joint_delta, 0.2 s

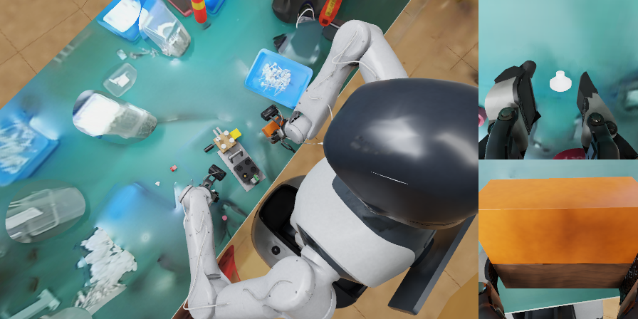R joints 11 -59 -59 -117 86 37 -39, 302 -193 52, 33 -6 -94, -18 -98 -1, 113. L joints 51 -48 -29 -85 60 -44 -46, 360 198 17, 3 -26 -97, -100 -9 0, 35. Camera 215 203 1179, 12 -16 -98, -77 -63 1

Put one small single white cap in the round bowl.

R447487457464429487335487 L488503523503491510509473
